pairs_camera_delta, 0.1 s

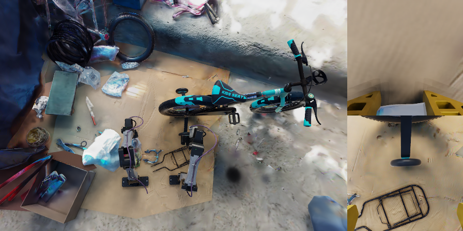R 118 152 1429, -10 -16 98, 100 -3 10, 93. L -338 168 1694, -8 26 96, 96 -25 15, 37. Camera 1699, 7 -31 -95

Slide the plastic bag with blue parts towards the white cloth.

R: position x=+0 y=+0 z=+0 | L: position x=-1 y=+2 z=+0 rotation rx=-0.7 ry=-0.1 rz=+0.1 grip=-1
